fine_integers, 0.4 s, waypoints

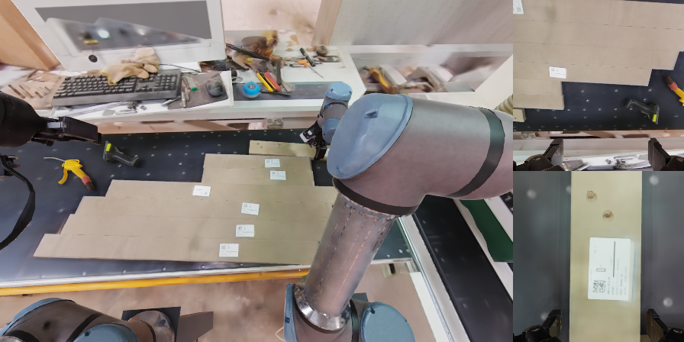R 620 -317 19, 0 0 -100, -99 14 0, 87. L 377 328 420, 47 -2 -88, 4 100 0, 88. Camera 74 -8 762, 52 -5 -85, -6 -100 2
61981,-31679,1851,20644,-23664,-13,8701,37693,32770,41987,530,26551,-190,8760

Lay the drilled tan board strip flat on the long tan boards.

66029,-32363,1301,22065,-22359,23,8702,37693,32771,41987,530,26551,-190,8760
